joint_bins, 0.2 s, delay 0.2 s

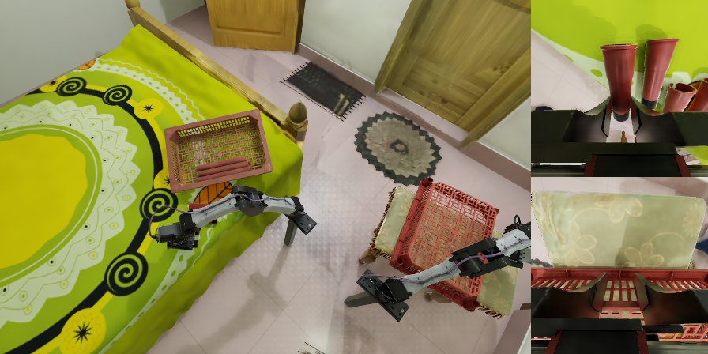R joints -23 134 117 -55 24 49, 450 -486 69, 11 -48 -87, -97 -25 2, 55. L joints 154 136 118 -49 6 18, -467 487 48, -29 26 -92, 70 71 -2, 34. Camera -429 23 1220, 34 35 -87, 72 -70 0

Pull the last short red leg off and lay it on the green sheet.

128 128 128 128 128 128 164 128 128 128 128 129 128 1
